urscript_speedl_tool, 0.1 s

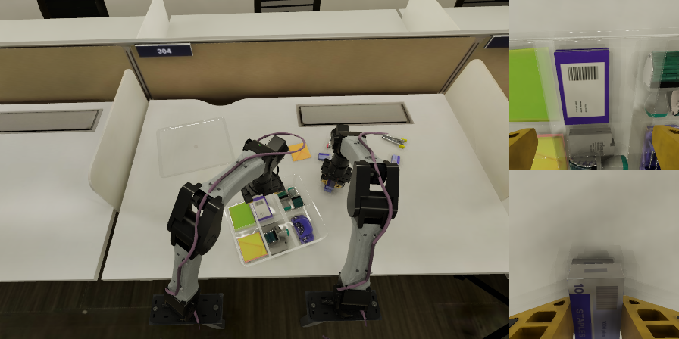R 266 886 501, 0 100 -2, 92 -1 -40, 28. L 13 814 414, 3 100 3, 94 -4 33, 76. Camera 915, -2 84 54, 100 2 0

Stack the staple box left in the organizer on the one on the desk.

speedl(in_tool([0.000, 0.000, 0.000, 0.00, 0.00, 0.00]), a=5) # right
rq_move(194) # right
speedl(in_tool([0.000, 0.000, 0.000, 0.00, 0.00, -0.02]), a=5) # left
rq_move(50) # left
